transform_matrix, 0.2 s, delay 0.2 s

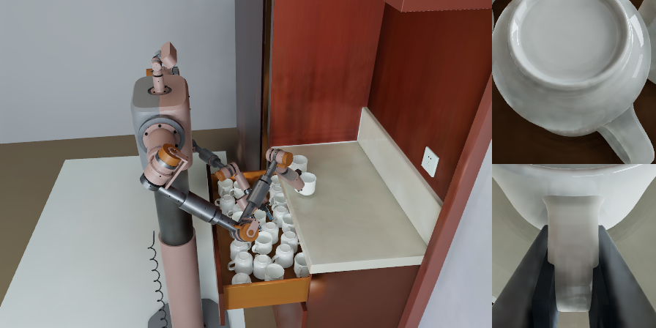R 551 -84 276, 49 28 -83, 50 -87 0, 9. L 410 -75 84, 42 -49 -76, -77 -64 -1, 78. Camera 111 -1554 1440, 12 82 -56, 99 -14 0
right matrix: 0.717 0.497 0.489 0.551 0.410 -0.868 0.281 -0.084 0.564 -0.001 -0.826 0.276; gripper: 0.009
left matrix: 0.485 -0.767 0.420 0.410 -0.589 -0.641 -0.491 -0.075 0.646 -0.009 -0.763 0.084; gripper: 0.078

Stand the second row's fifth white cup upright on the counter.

right matrix: 0.718 0.496 0.489 0.551 0.408 -0.869 0.281 -0.084 0.564 -0.002 -0.826 0.276; gripper: 0.000
left matrix: 0.489 -0.766 0.417 0.417 -0.586 -0.643 -0.494 -0.086 0.647 -0.003 -0.763 0.067
